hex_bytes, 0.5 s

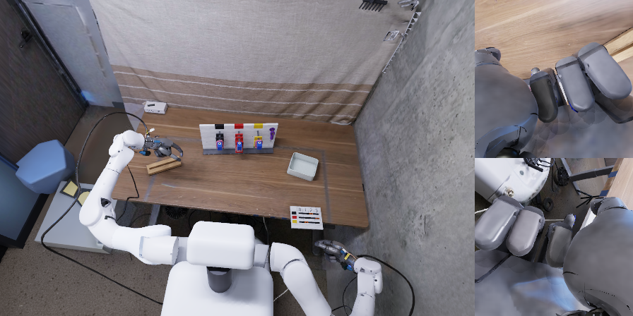R 419 1335 338, -93 21 32, -30 -91 -27, 27, tips -22 -146 235, -18 -177 234, -4 -138 138, 19 -142 130, 32 -145 124. L -279 1128 715, 56 68 -47, -2 58 81, 52, tips -54 137 231, -52 198 232, -18 138 131, 4 142 127, 23 144 123. Camera 1394, 1 84 54, 100 -2 0

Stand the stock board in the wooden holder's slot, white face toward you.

71465A86873347CAD7B968008008008008008008008008008008008008008008008008008008008008006BD800800800800800800800800800800800800800800800
